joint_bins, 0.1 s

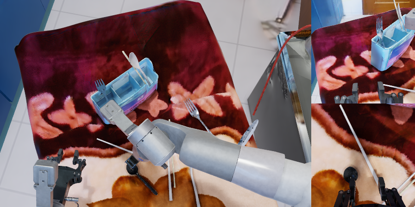R joints 48 6 -74 -71 104 59 -57, 414 66 79, 16 13 -98, 57 -82 -1, 36. L joints -2 68 52 -114 -57 -8 27, 418 232 174, 87 -24 -43, -26 -96 0, 31. Camera 177 63 1097, 34 -6 -94, -18 -98 0

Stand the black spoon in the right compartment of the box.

131 124 117 134 134 120 132 134 128 128 128 128 128 128 128 115
